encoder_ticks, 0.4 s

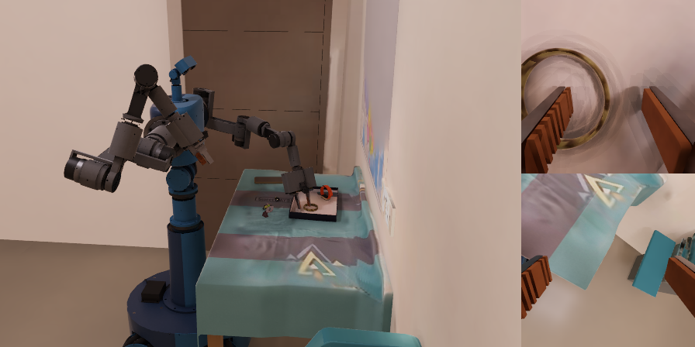R joints 74 -2 -113 106 126 -9, 217 -487 382, 57 0 -82, 48 -81 33, 68. L joints 8 110 -29 -84 64 11, 517 21 25, 24 -26 -94, -86 -50 -8, 40. Camera 517 -1776 818, -10 93 -34, 99 10 0
2886,2022,757,3258,3480,1942,68,2135,3303,1719,1095,2781,2172,40

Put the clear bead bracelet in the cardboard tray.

2886,2022,757,3258,3480,1942,68,2106,3280,1669,1083,2802,2147,40
